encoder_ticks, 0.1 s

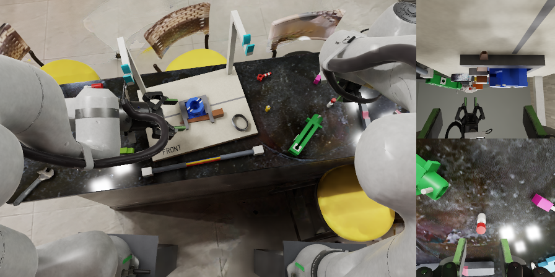R joints 36 17 -44 -132 19 142 -112, 521 -380 97, 0 0 -100, 100 3 0, 37. L joints 21 11 -25 -150 -97 131 -23, 431 113 89, 25 -81 -53, 95 32 -4, 85. Camera 75 5 917, 32 2 -95, 4 -100 -1
2461,2239,1551,551,2265,3666,778,37,2282,2177,1769,341,948,3540,1784,85

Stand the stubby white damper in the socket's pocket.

2461,2237,1553,546,2268,3669,777,37,2282,2177,1769,341,948,3540,1784,85
